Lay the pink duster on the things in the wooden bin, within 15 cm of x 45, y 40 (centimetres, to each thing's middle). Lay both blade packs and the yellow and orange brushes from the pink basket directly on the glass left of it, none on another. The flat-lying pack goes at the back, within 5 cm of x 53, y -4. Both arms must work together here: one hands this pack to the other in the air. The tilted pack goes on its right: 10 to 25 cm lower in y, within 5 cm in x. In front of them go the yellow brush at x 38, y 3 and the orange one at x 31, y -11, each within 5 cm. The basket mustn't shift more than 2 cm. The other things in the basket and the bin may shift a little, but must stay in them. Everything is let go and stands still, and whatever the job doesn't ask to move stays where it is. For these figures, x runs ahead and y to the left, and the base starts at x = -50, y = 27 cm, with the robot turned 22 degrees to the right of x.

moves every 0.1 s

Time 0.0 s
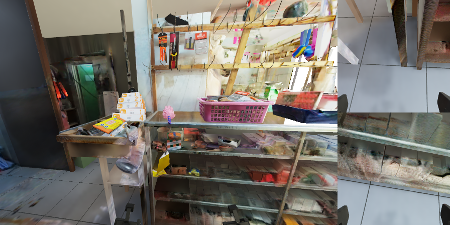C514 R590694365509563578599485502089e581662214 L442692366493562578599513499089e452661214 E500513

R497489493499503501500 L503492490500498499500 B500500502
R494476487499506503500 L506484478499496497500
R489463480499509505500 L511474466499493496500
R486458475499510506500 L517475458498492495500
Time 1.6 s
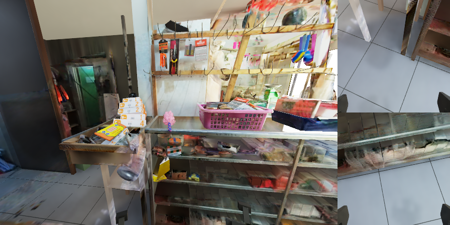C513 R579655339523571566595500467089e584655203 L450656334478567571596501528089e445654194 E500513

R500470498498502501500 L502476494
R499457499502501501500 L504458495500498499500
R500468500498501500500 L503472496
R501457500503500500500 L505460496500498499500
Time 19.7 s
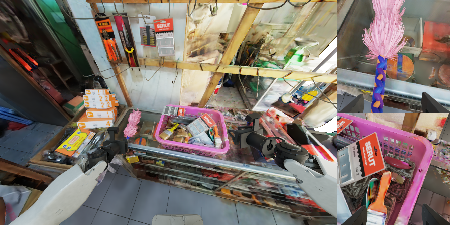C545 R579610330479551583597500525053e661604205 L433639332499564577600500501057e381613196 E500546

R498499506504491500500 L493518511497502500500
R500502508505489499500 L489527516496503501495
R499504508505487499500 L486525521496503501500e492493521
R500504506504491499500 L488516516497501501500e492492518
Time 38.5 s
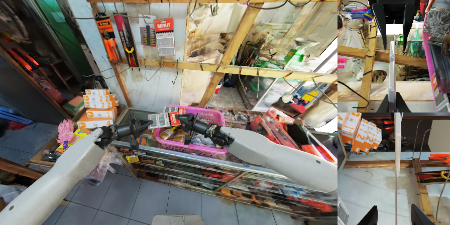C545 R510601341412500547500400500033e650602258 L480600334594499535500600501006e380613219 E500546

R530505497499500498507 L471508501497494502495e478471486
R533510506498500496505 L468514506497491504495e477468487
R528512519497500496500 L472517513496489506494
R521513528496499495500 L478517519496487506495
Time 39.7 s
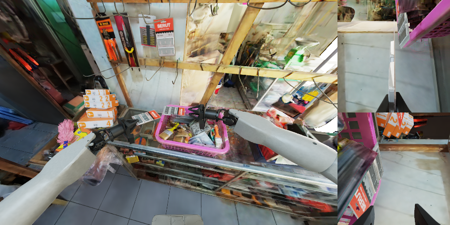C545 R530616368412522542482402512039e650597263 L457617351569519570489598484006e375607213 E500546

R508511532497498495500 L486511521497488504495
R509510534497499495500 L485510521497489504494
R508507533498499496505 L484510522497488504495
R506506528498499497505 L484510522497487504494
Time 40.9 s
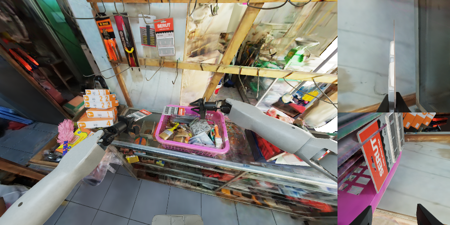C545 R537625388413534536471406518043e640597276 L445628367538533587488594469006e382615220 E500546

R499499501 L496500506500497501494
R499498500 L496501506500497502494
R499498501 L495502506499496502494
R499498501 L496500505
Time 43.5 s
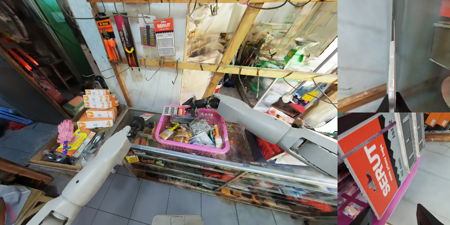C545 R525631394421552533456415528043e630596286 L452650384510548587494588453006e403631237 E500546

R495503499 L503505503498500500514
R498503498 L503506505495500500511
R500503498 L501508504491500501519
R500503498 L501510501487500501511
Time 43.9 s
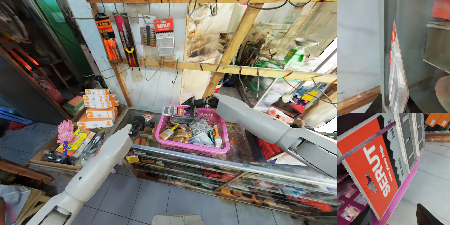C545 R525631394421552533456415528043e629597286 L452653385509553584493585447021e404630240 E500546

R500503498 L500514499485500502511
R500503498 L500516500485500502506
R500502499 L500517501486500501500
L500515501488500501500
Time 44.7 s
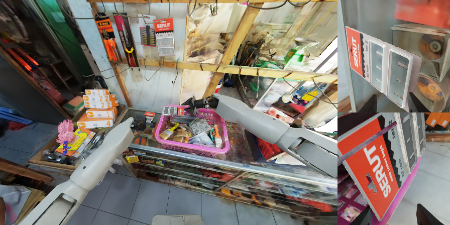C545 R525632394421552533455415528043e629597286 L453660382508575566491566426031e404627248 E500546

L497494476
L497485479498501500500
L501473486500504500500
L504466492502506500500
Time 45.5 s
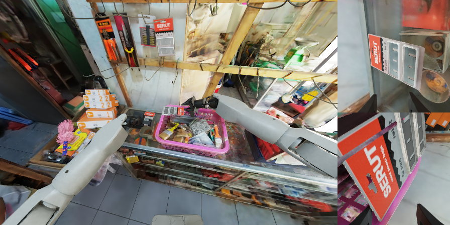C545 R525632394421552533455415528043e629597286 L455644375515574566483568428031e396622245 E500546

L515474514502508499500
L520479518502509499500
L517485517501507499500
L523491518500507499500
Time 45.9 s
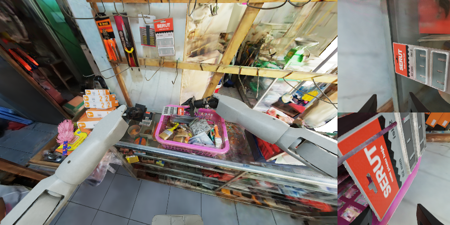C545 R525632394421552533455415528043e629597286 L460633382522571567476570433031e398620253 E500546

L525494522500507499500
L526496525500507499500
L527492526501507499500
L527492526501507499500
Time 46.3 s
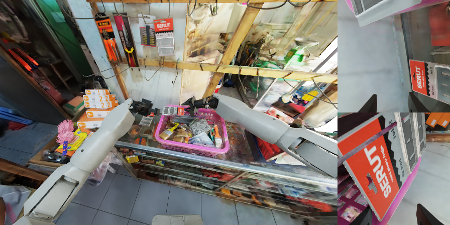C545 R525632394421552533455415528043e629597286 L470632391529571565470571436031e405620263 E500546

L526494524501506499500
L524496519501505499505
L521498514501504500505
L518500509500503500500
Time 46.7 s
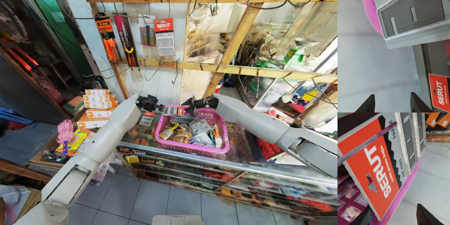C545 R525632394421552533455415528043e629597286 L479630400534569563466572440035e413619271 E500546

L515500507500503500500
L509500504
L507502502
L508503500
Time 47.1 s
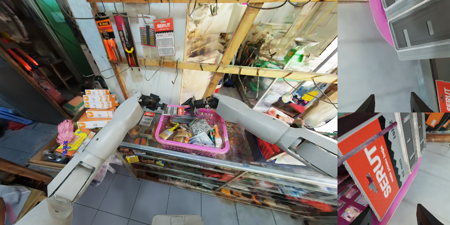C545 R525632394421552533455415528043e629597286 L482629402536569563465572441035e415619274 E500546

L509504499
L510503499499502499500
L507502500
L506502499
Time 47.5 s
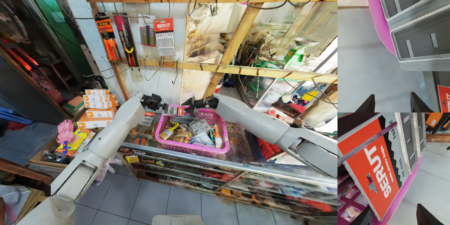C545 R525632394421552533455415528043e629597286 L485630402537569563464572441035e417619274 E500546

L507503498
L506503497
L504503498
L502503498
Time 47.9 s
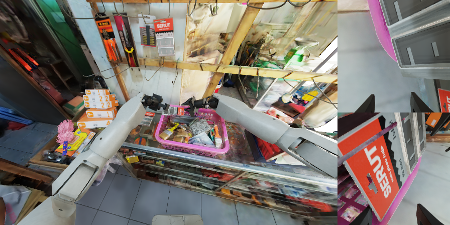C545 R525632394421552533455415528043e629597286 L486630402537569562464572441035e417620275 E500546

L501502498
L501502499
L501502498
L501502499
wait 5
R496498500501500500500
R493496500502499501500
R489494501505499503500
R484492501506499506500
R483490500507498509492
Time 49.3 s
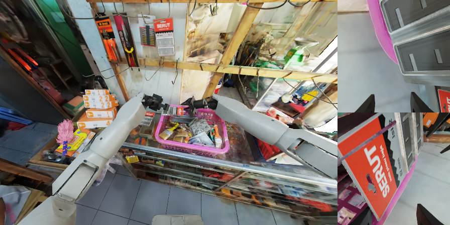C545 R523631394420549535457413523043e629598286 L487630402537569562464572441035e418620275 E500546

R483489499507498510492
R487489500506498509495
R490488501505499507500
R493488501504500508465
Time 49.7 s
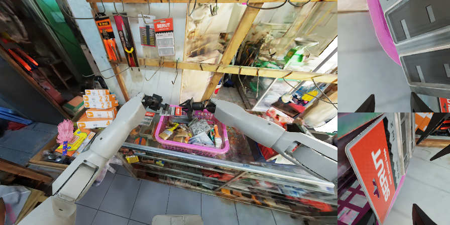C545 R519631393415538536465408515027e628601284 L487630402537569562464572441035e417620274 E500546

R496488501504500511465
R499488503505500511481 L490492497502502498500
R503493503504501508500 L479486495504505495500
R503489503503501506500 L469482492506507493500
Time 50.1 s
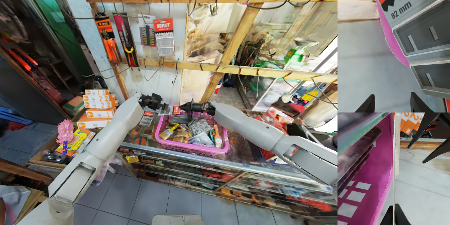C545 R518629392410525536477403510002e627604283 L485626400545564562465577447035e414620272 E500546

R502484502502501505500 L459485491506506494500
R500482501502501504498 L467491490504505496500
R498473500503501506498 L477491482505507495500
R498464500503501507498 L481487475506508493500
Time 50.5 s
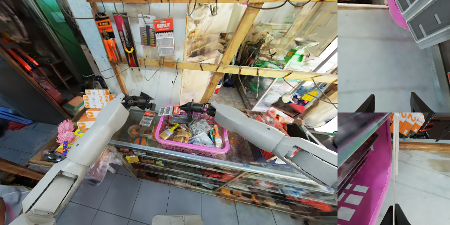C545 R517628390410524536478403509002e628604282 L473619396556553563468584457035e403618264 E500546

R499464501503501508498 L485491476504507494500
R499461499504500508498 L486496473504506496500
R498459496504500507498 L490492469505506495500
R498459493504500507498 L495492464504507495500
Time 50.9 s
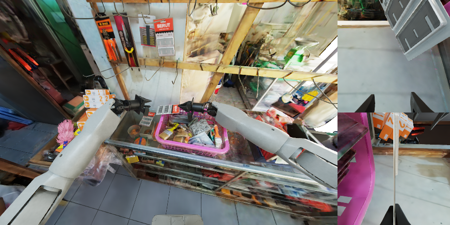C545 R516621386408519535483402508002e630604280 L470615386566544561471589466035e396618255 E500546

R496463487503499507498 L495496464504506495500
R496467482503498507498 L496494463505507494500
R495470479503498507498e509501490 L497495461504507495500
R495471476503497507498e509502489 L496495462504507495505
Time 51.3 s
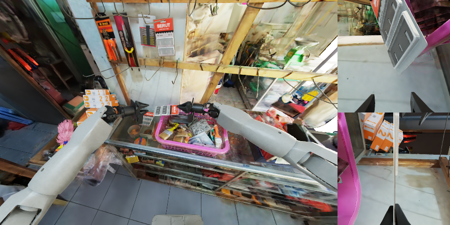C545 R512614376406513530488401505002e634604277 L469611370576533556477594476036e388616241 E500546

R494473473502496506498 L496493462504507495505
R494474470502496506498 L496495462504507495500
R498477485502499505498 L498499476502504497500
R498476486503498506498 L498500476501504497500
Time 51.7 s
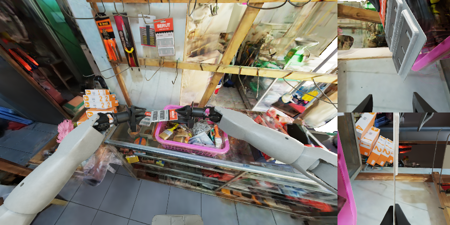C545 R510611365404511524490401504002e637605273 L468609359582525552482597483039e383614231 E500546

R496475479503497506498 L498493470504505496500
R493472471503496507498 L499490462505507494500
R497477484502498505498 L498501475501505498500
R499479489502499505498 L498501477501504498500
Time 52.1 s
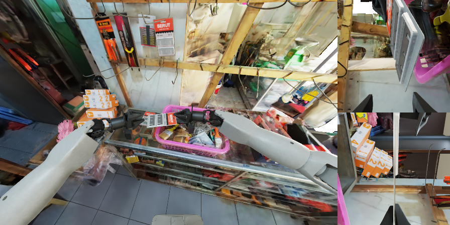C545 R507608354402507519493400503002e640605270 L467605348587516547488599489039e379611223 E500546

R498478487502499505498 L498493471504505495500e486482479
R497475483502498506498 L499492465505506494500e484479476
R498479491502499505498 L498503475501505500500
R500481497502500504498 L499501481501504499500
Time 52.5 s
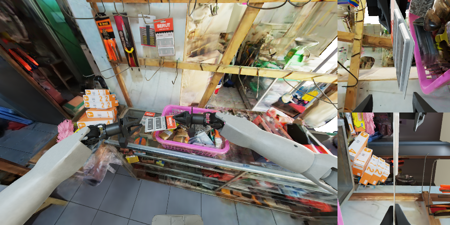C545 R505606347401505515495400502002e641605268 L467603337591509541493600495039e374604215 E500546

R501481500502501504498 L499494483503503497500
R501481500502501504498e500501498 L499494482503503497500e489482490
R501481501502501504498e499501498 L501501484501503498500e487478493
R500483501501500504498 L500503487500503501500
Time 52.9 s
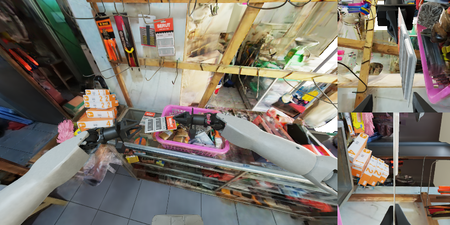C545 R505606345401505515495400502002e642606266 L467602331593503537498600498040e371601212 E500546

R500483502501500504498 L498497492
R501482505502501504498 L500496492501502499500
R502482506502502504498 L501499491e490480499
R502482506502502504498 L500500491501502499500e488476501
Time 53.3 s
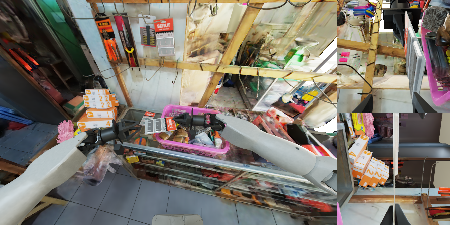C545 R505606344401505514495400502002e642606266 L467599329593499536501600500040e370598211 E500546

R502482506502501504498 L499500491
R501482506502501504498 L498498496
R501487505 L501499497
R501491503 L501501498e496491502
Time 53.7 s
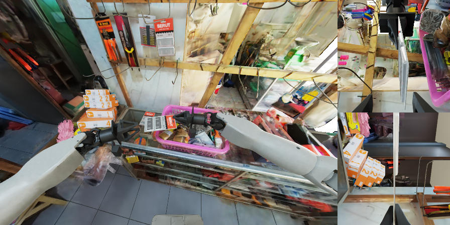C545 R505603345401502514498400501002e642606266 L466600327594500535500600501040e367592211 E500546

R501494502 Le496492502
R500496501
R500497500 L500497500
R500498500 L501498500
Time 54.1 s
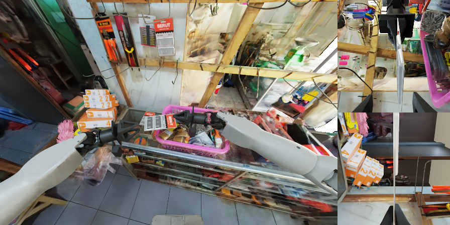C545 R505602345401501515499400501002e642606266 L466600327594500534500600501040e367591211 E500546

hold
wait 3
L504502504
L508504508500501500500
L513501512
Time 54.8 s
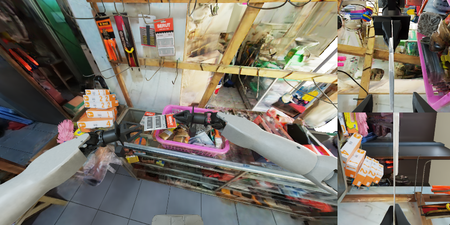C545 R505602345401501515499400501002e642606266 L468602327594501534499600499040e367593212 E500546

L516497514e507512519
L517495512e505507518
L516494510
L510491509
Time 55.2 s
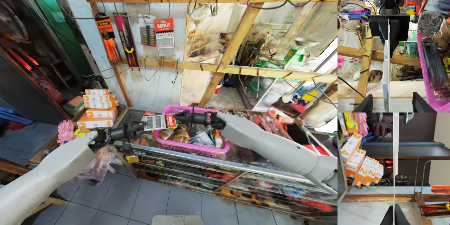C545 R505602345401501515499400501002e642606266 L475602331594501533499600500040e370598218 E500546

L508494505
L505498502501501499460e500498506
L502499501500501499460e498495504
L499497502501500500476
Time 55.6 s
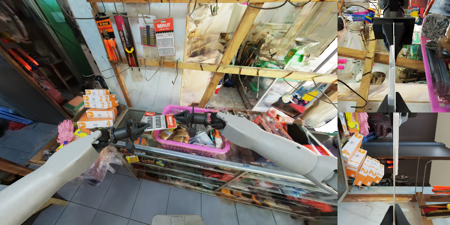C545 R505602345401502515498400500002e642606266 L478602331595498532502600500006e371599220 E500546

R500498500 L497497503501499501495
L498499503500499501495
L498499503500499501495
L498499502
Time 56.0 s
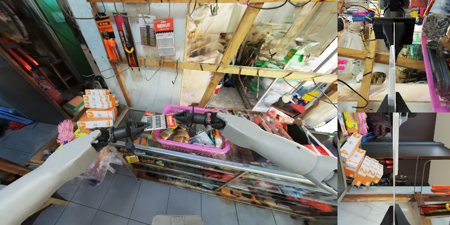C545 R505602345401501515499400500002e642606266 L478602331595499532501600500006e371599220 E500546

L498500502
R500499500500500500530 L498500502
R500499500500500500530 L499500502
R500501500500500499521
R500502500 L503497497
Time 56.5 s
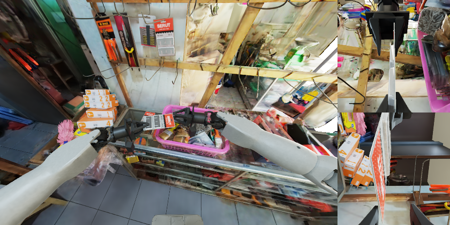C545 R505601346401500515500400501030e642606267 L476603333594501534498600500006e371599220 E500546

L503496496
L502496497
L501497499
hold
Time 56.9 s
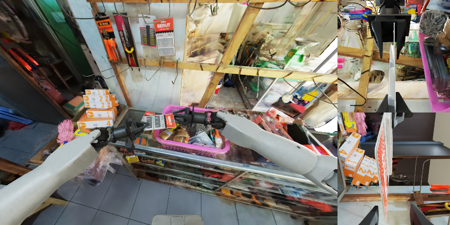C545 R505601346401500515500400501030e642605266 L477603332594501533499600500006e370598220 E500546

hold
R512499498500500500505 L488500498
R525500496499501500505 L476501497500498501494
R533501496496503502506 L466507502498494503494
R534504496494505503500 L464516507496492504494
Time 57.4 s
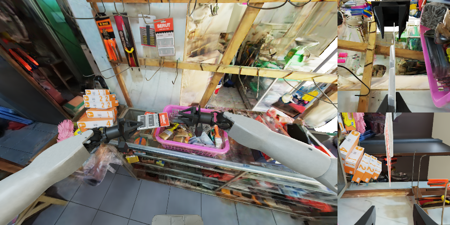C545 R512600345401500517501400502036e647603263 L470601332593500536499600501006e367592217 E500546

R523505495495503502500 L475514505497494503494
R516505495494504502500 L478513511497492503494e491477499
R514503497491507504500 L477514517496489504494e493480500
R512503495491507505500 L475511519497489504494
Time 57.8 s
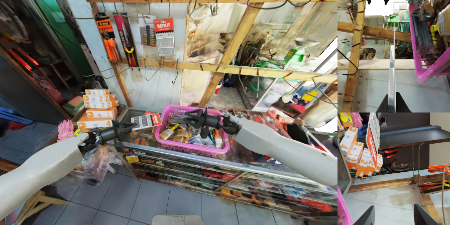C545 R520601343403496524507401513038e653600256 L458608338587507549495600495006e363583216 E500546

R512505495491507504500 L473510522497488504494
R513505496490508505500 L474514522496487504495
R512503496490507505500 L477514520496488504494
R511504496490507505500 L476514520496489504494
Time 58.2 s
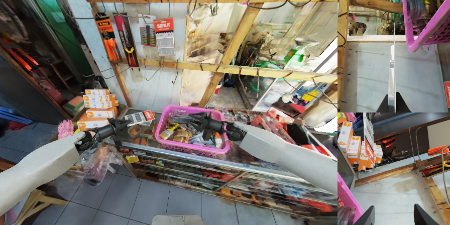C545 R524602343406494534515404524038e656599251 L450612346578513561492599490006e363582216 E500546

R511504497490508505500 L474513522497488504494
R511504496490508505500 L475513522497488504494
R511505496490507505500 L476511522497488504494
R512504496490508505500 L476511523497487504494
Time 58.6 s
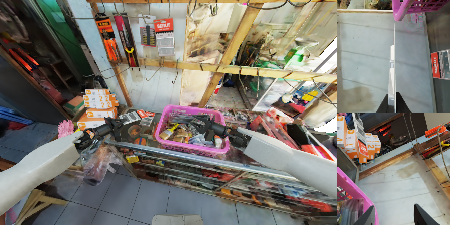C545 R529604342412493546526410536038e659598245 L438619355564522574488598482006e363584216 E500546

R511503497490508504500 L476509522497488503494
R511504495490507504500 L476510522497488503494
R511503496490507505500 L475510523497488503494
R511504496491507505500e504499487 L478509521498489503494
